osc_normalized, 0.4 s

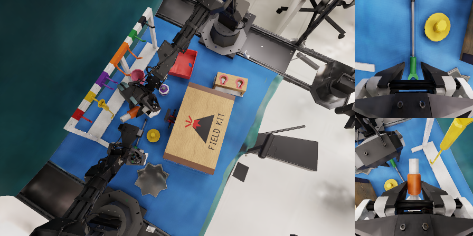R 136 84 115, 23 63 -74, 94 -33 1, 30. L 81 216 17, 5 -25 -97, -98 -21 0, 42. Camera -118 201 891, 12 -22 -97, -87 -49 0

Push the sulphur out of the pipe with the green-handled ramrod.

[0.000, 0.000, 0.000, 0.000, 0.000, 0.000, 0.43, -0.003, 0.001, -0.001, 0.000, 0.000, 0.000, -0.12]
